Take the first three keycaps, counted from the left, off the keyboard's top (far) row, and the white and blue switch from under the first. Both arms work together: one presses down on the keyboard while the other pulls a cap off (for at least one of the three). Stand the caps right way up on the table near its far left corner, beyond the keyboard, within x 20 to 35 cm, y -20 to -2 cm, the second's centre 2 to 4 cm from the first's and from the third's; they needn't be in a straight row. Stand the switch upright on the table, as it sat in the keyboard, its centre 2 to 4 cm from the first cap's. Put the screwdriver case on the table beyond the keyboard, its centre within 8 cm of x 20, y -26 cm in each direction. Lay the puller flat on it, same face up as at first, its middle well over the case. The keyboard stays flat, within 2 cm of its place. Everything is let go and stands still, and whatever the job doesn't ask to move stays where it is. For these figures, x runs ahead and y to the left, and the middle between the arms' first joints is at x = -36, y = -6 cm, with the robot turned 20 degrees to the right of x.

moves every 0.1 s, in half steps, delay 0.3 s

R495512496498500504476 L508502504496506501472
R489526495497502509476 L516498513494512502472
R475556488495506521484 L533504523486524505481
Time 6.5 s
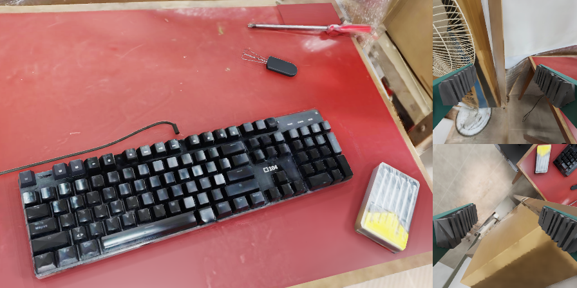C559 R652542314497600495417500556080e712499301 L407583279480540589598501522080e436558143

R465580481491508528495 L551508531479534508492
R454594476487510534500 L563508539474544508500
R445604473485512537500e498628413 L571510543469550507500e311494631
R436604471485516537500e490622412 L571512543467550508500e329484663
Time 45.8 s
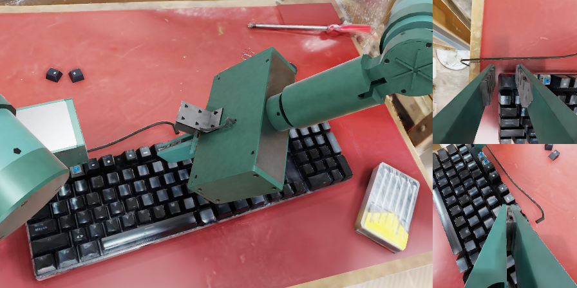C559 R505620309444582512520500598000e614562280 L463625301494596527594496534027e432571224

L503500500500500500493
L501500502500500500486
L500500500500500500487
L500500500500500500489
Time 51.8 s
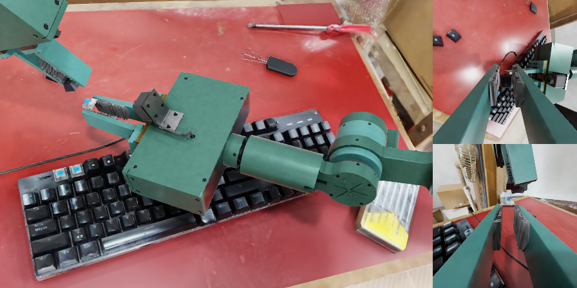C559 R481612318411527537539500592015e611560279 L474607328558581505579446470017e424552256

L465550586524494552490
L469558578522494546490
L483562541512496524490
L498562511502500506490
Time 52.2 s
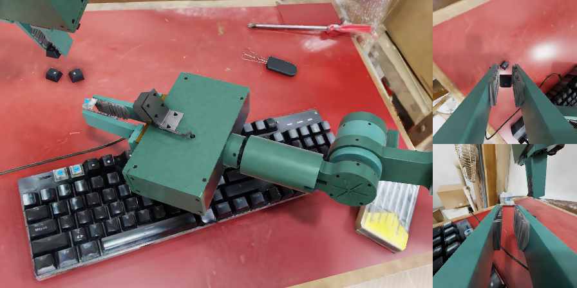C559 R481612318411527537539500592015e611560279 L466618347520595523594487469017e432547262

L501542502
L502522499
L503508500
hold
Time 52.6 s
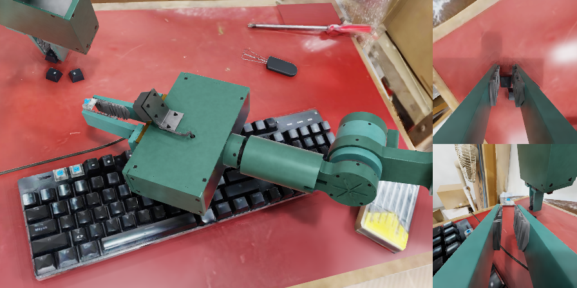C559 R481612318411527537539500592015e611560279 L463630352509596528595500470017e441544264

hold
hold
L500500500500500500514
L500500500500500500509
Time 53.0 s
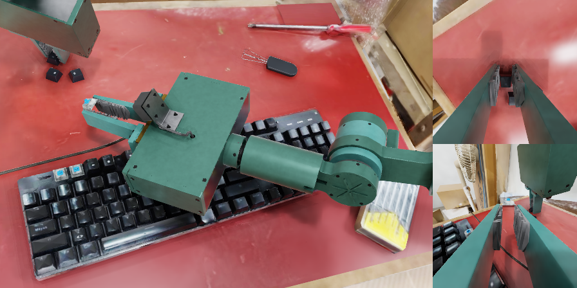C559 R481612318411527537539500592015e611560279 L464630353509595529595500470017e442544265

hold
hold
hold
hold
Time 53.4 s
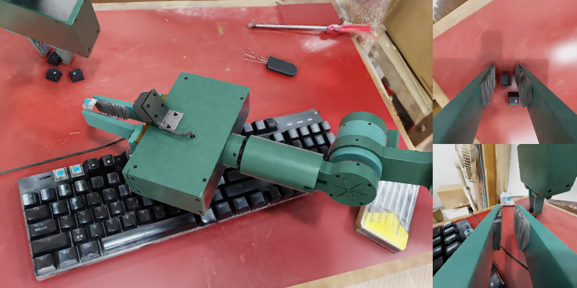C559 R481612318411527537539500592015e611560279 L464630353509595529595500470027e442544265

hold
L500488500
L499476498
L500448486497500492500
L503420473495502486500
L513426438485506469500
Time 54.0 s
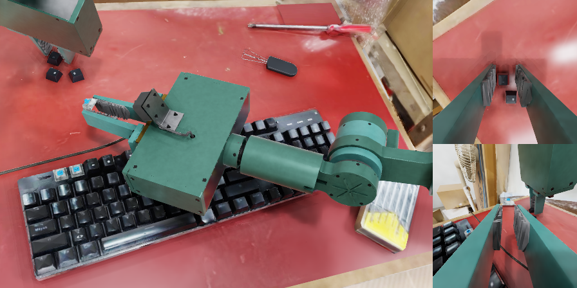C559 R481612318411527537539500592015e611560279 L465628353510595529595499469026e440544264

L523436411477508450500
L524444401474508445500
L526444401476508444500
L531464408477508450500
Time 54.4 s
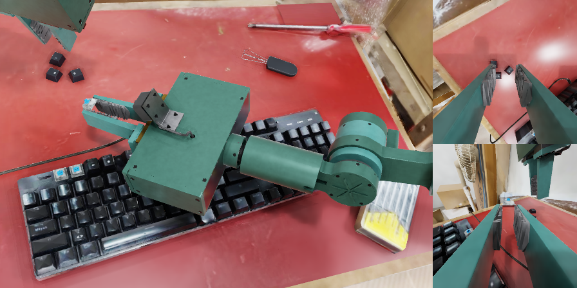C559 R481612318411527537539500592015e611560279 L469612341533593518591474467026e428549260

L536482419480506458500
L530504452490502478500
L523522481
L513516494
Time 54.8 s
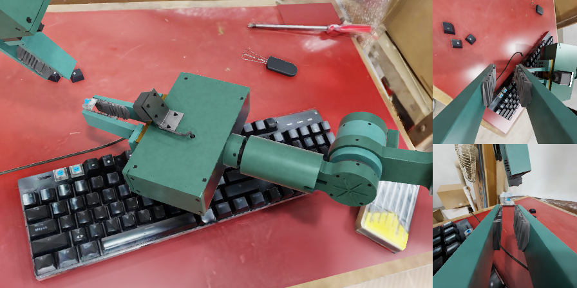C559 R481612318411527537539500592015e611560279 L473604323563578503575441470026e420553254

L503504498
hold
hold
L507506495
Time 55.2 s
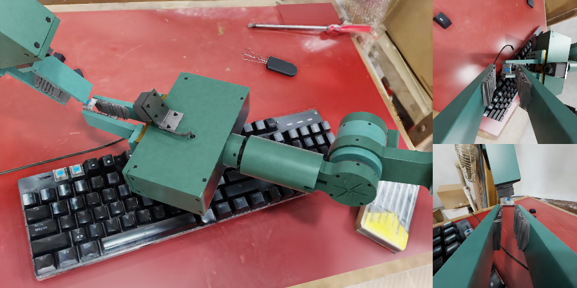C559 R481612318411527537539500592015e611560279 L478606319568574500570435471026e421557250

L513512491
L513514491
L511514495
L506508498
hold
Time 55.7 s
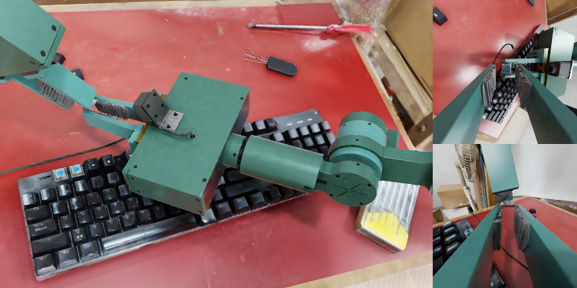C559 R481612318411527537539500592015e611560279 L479607318568574500571435471026e421557249

hold
hold
L502500499500500500495
L502500499500500500495
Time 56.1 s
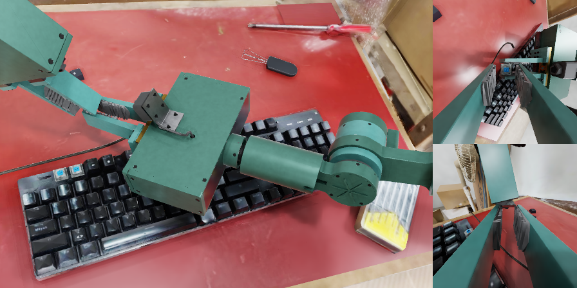C559 R481612318411527537539500592015e611560279 L480609317568574500571435471026e422558249

L500500500500500500490
L500500500500500500490
L500498500500500500491
L500500500500500500492
L500500500500500500495
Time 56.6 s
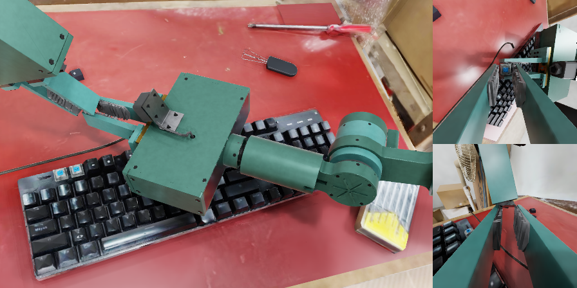C559 R482612318411527537539500592015e611560279 L480609317567574500571435471016e422558249

L500500500500500500495
R500500500500500500540 L500500500500500500505
R500500500500500500540
R499500498500500500540
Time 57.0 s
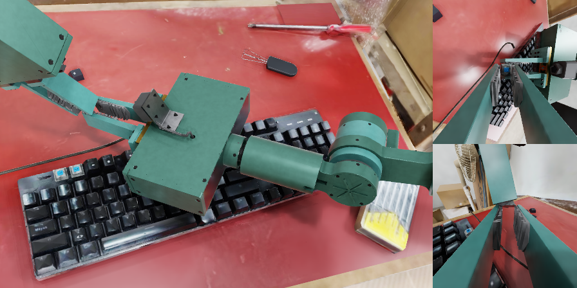C559 R482612318411527537539500592015e611560279 L480609317567574500571436471015e422558249

R500500500500500500540
R500500500500500500534
R500500500500500500523
R500500500500500500512
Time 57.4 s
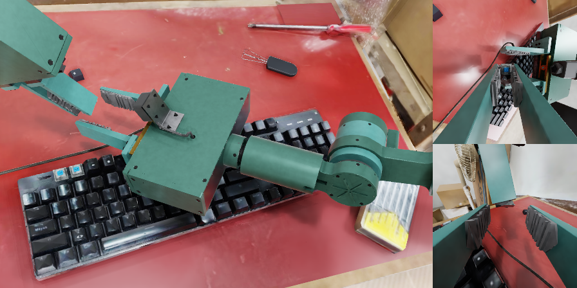C559 R482612318411527537539500592057e612560279 L480609317567574500571436471015e422558249

hold
hold
hold
hold
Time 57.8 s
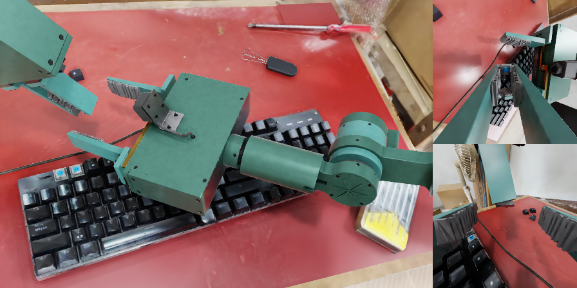C559 R482612318411527537539500592080e613561279 L480609317567574500571436471015e422558249

R505498497 L492490503
R509494496 L486480505
R523486491 L468484524504498512500
R537480486 L450490544509498523500
R553480482494508499500 L446512562514496537500
R566484483491516497500 L444534573517492549500
R581496483482528495500 L443540576519494552500
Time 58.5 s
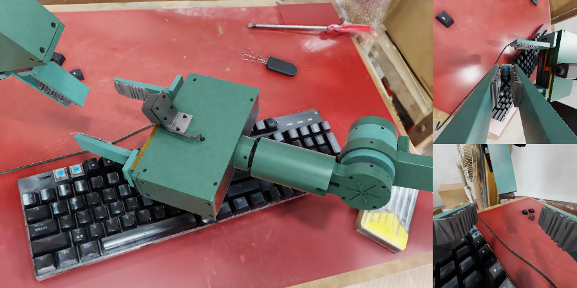C559 R486609316411527537538499592080e618566271 L475606321561579502576442470014e422555252

R587502485478536493500 L446540577519496552500
R602506482474546491500 L449548570519494548500
R607504479470550489500 L454556564517494542500
R590506482474542491500 L478558535508498521500
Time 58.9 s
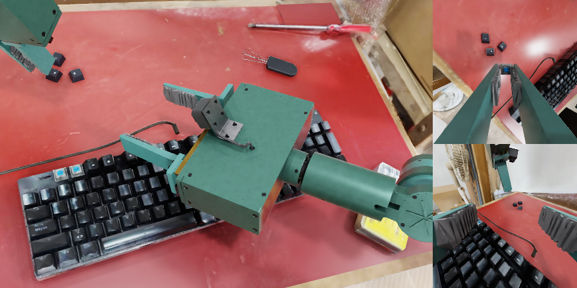C559 R500606314418533548552506585080e624572247 L463614335531594514591475469014e424551257

R561502487482530495500 L497556509
R563498493487526492500 L500542500500500500505
R568498492485530493500 L503524500
R585500485480538489500 L502512499
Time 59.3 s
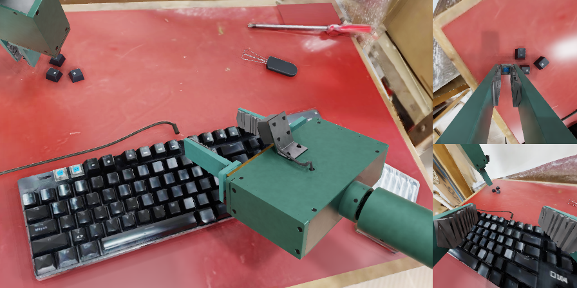C559 R521606310441549564578516560080e615564211 L455627346508597524595499470013e432548260

R605500483475548488500e515502494
R613494484475552488500
R616498480472552488500
R617498482470552489500e495512531
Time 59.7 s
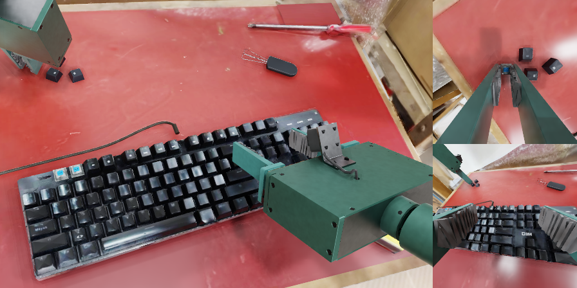C559 R540607307465563569593519531080e617563208 L456630347508597524595500470013e433548261

R616498480472552488500e491516543
R616498480472554488500
R616498480470554489500
R592516485477542492500e493514546
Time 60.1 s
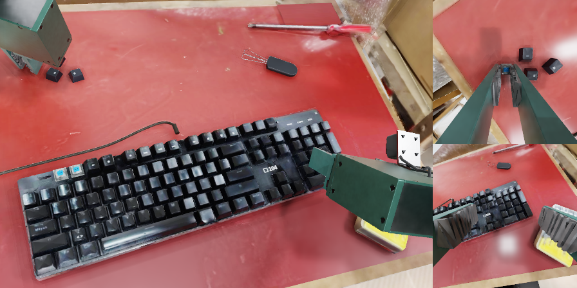C559 R565607303498579561598512488080e616564211 L456630347508597524595500470013e433548261

R569536486483532493500e510518542
R534536496491516497500
R507530500
R500516500e522514521
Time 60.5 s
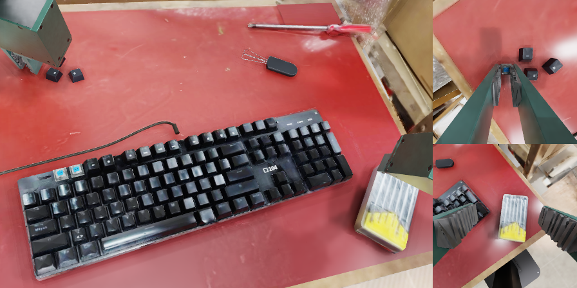C559 R586609299521588543589501455080e615566219 L456630347508597524595500470013e433548261

Re518512522
hold
hold
hold
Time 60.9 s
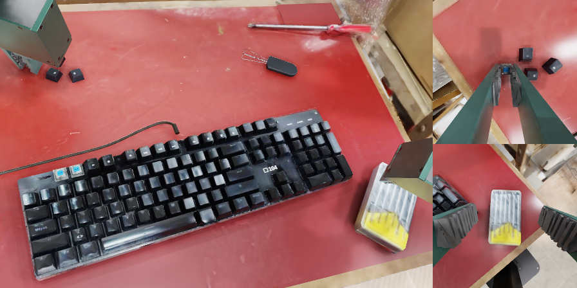C559 R587613300522588542589500454080e617569222 L456630347508597524595500470013e433548261

R500510500 L500500500500500500514
R498520501 L500500500500500500511
R497538502e531518534 L500488500500500500505
R494554502500502500500e540522547 L500478500
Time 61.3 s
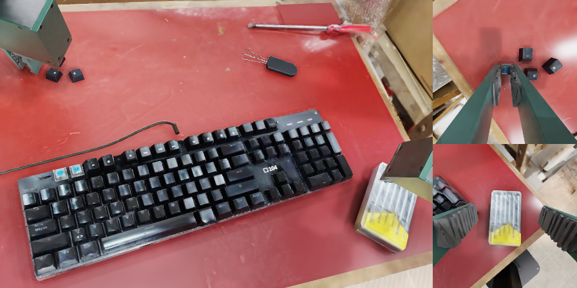C559 R586614300521588541589500454080e619570224 L456630347508597524595500470019e433548260

R497548502 L499458496503500500500
R501540502 L502442489
R503532500e525510529 L507442475508500497500
R503524500e528512537 L512448465514498495500
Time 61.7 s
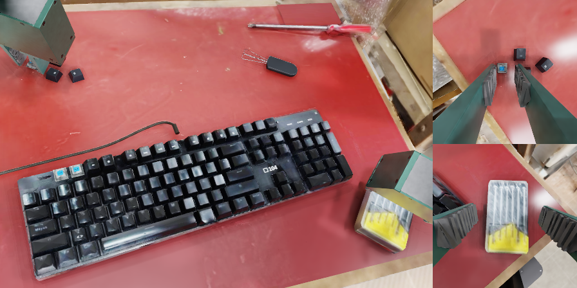C559 R586624300522588541588500453080e624572229 L457625346509596525595499469025e431550259

R500510503 L514456461514500495500
L513462462512500496500
L508472473508500497500
Re514506527 L505484482504500499500
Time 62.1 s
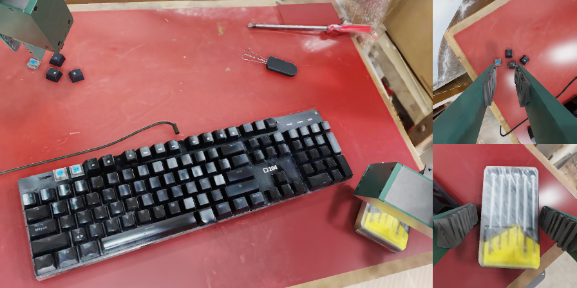C559 R586629300522588541588500453080e627573233 L460614341511594532595499470025e426554254

Re514506527 L500494493
hold
hold
hold
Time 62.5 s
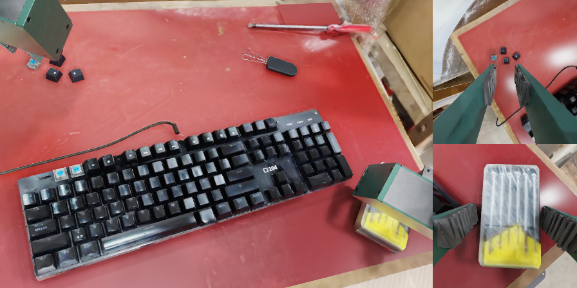C559 R586629300522589541588500453080e629574235 L461608336512592537595500470025e423558248

hold
hold
hold
hold
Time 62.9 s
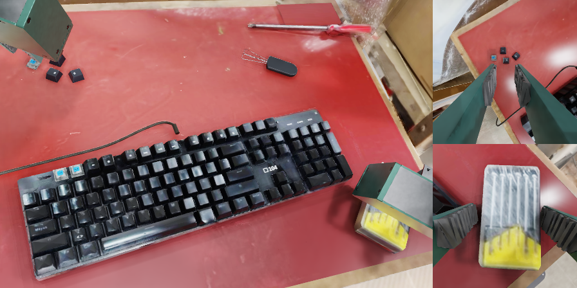C559 R585629300522588541588500453080e629574236 L461608336512592537595500470025e423558248

hold
hold
R502500499500500500492
R502500499500500500492
R502500499500500500484
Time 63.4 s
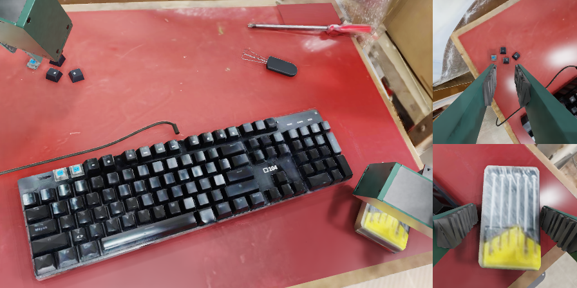C559 R586629300522588541588500453080e629574236 L461608336512592537595500470025e423558248

R500500500500500500484e504502509
R500500500500500500484e504502509
R500500500500500500492
R500500500500500500492
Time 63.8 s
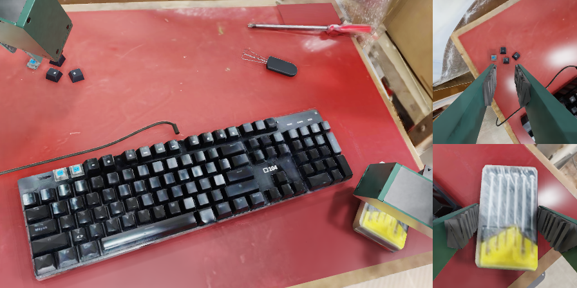C559 R586629300522588541588500453068e629574237 L461608336512592537595500470025e423558248

R500500500500500500492
R500488500
R500474500
R498446501
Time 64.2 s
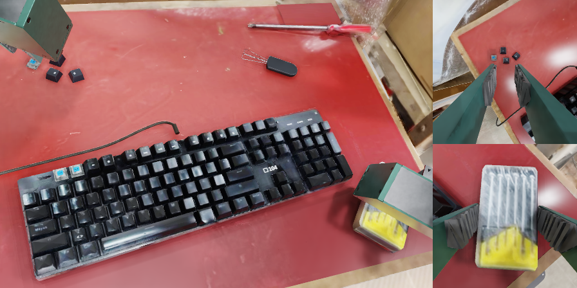C559 R586629300522588541588500453068e629574238 L461608336512592537595500470025e423558248

R497420502
R462432529500484500490e477496565
R430454556500470500490e472492593
R412476573503462500490
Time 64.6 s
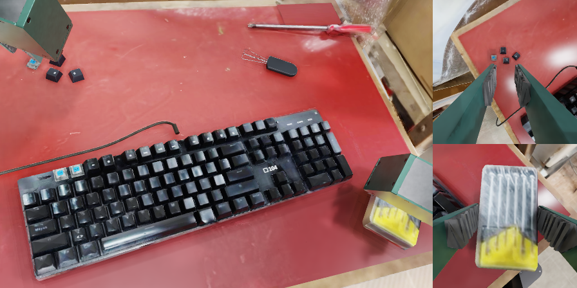C559 R586618300522589541588499453068e627574242 L461608336512592537595500470025e423558248

R408498574501460502490
R408502574500460500490
R407502577500460500490
R406502575500460500490
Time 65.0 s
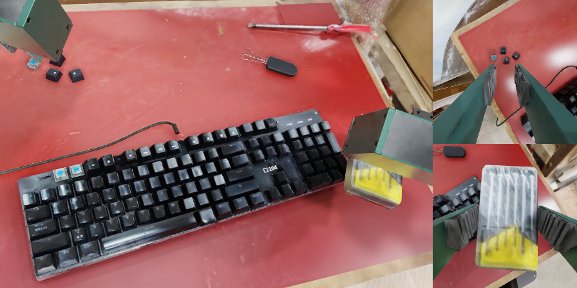C559 R568612313510589545598500479068e620571256 L461608336512592537595500470025e423558248

R408502574500460500490
R407502577501460502490e473460577
R406502575501460502490e470454577
R408500578500462500490
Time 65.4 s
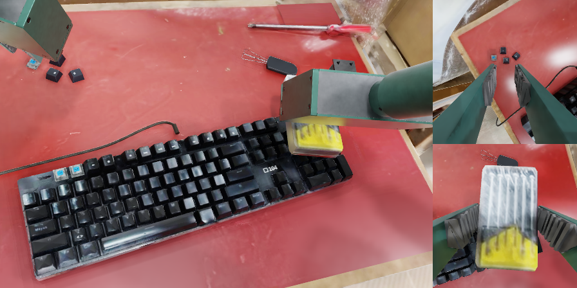C559 R548613329496588546599499510068e613565271 L461608336512592537595500470025e423558248

R407500577500462500490
R423520561500468500490
R442540546500476500490
R471554525501488502490
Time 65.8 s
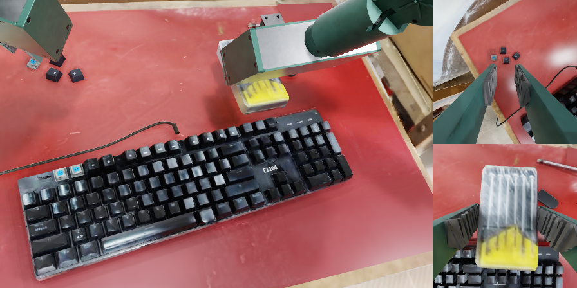C559 R528615346482588543592499540068e606555284 L461608336512592537595500470025e423558248

R495564506
R500548500
R500526500
R498510501
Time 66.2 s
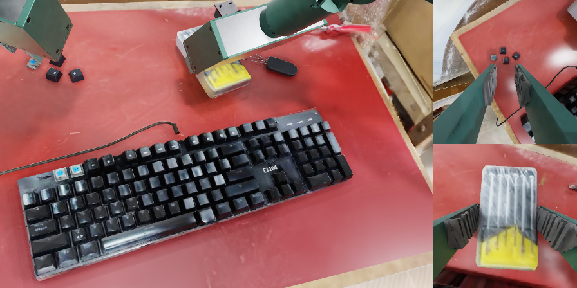C559 R520626352477588541587500550068e600548289 L461608336512592537595500470025e423558248

hold
hold
hold
R503500500499500498514
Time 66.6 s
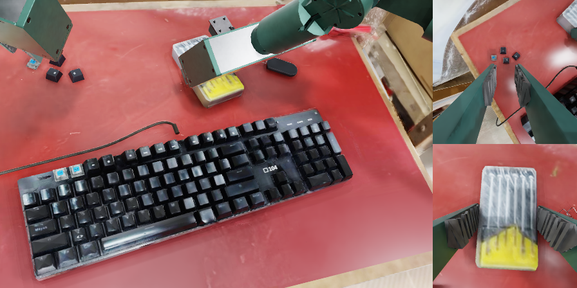C559 R520628352476588542587500550068e598547288 L461608336512592537595500470025e423558248

R503498500499500498513
R501484502500500500508
R500472500
R506446501497510502500
